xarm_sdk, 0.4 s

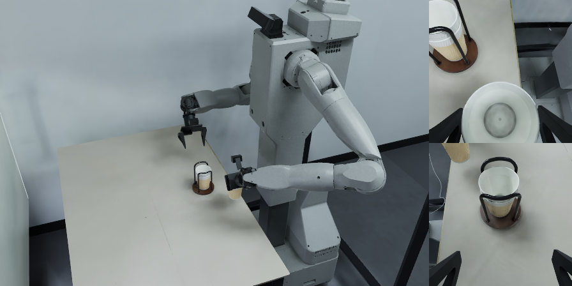R 408 -108 159, 7 76 -64, 100 -8 1, 89. L 313 183 135, -4 -74 -67, -100 4 1, 71. Camera 882 1502 1317, -28 -78 -56, -94 34 0
right.set_servo_cartesian([407.9, -108.2, 159.2, 179.4, -49.9, 85.7])
right.set_gripper_position(842)
left.set_servo_cartesian([313.0, 183.0, 135.1, 179.2, -47.8, -91.7])
left.set_gripper_position(672)

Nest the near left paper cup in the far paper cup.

right.set_servo_cartesian([406.3, -106.3, 158.2, 178.8, -49.6, 85.9])
right.set_gripper_position(850)
left.set_servo_cartesian([341.9, 142.6, 209.7, 180.4, -48.5, -93.3])
left.set_gripper_position(659)
